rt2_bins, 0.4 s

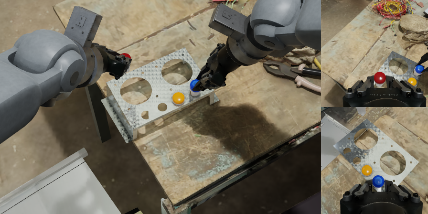R 573 -226 103, 27 33 -91, 77 -64 0, 26. L 636 -85 192, 41 -49 -77, -77 -64 0, 26. Camera 98 49 1005, 44 -17 -88, -37 -93 0

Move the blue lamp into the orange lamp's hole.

0 128 128 117 128 128 128 220 128 128 128 128 128 128 219
